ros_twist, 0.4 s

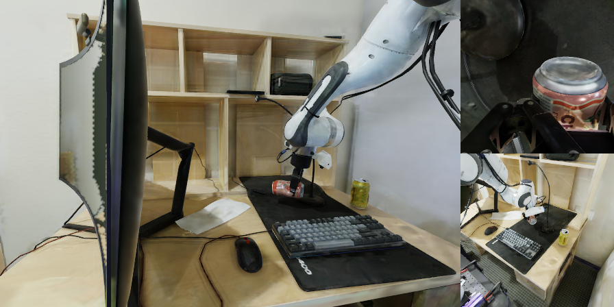R 697 22 82, 19 5 -98, -78 61 -12, 57. Camera 17 399 355, 97 -16 -16, -16 -99 1

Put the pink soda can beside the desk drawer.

twist: {linear: {x: -0.070, y: -0.091, z: 0.001}, angular: {x: 0.01, y: 0.01, z: -0.03}}
gripper: {position: 0.016}
